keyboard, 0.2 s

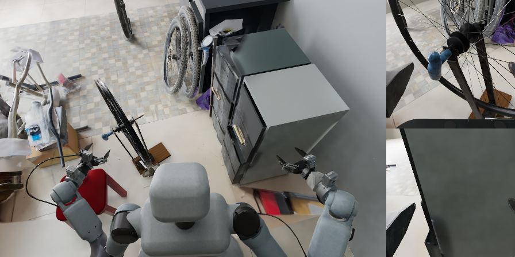R 407 914 452, -39 30 87, 92 4 39, 101. L -516 1042 556, 26 26 93, 94 16 -31, 101. Camera 1574, -2 84 54, 100 2 0

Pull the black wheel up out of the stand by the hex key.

L> d1 f8 w9 i1 q2 j11
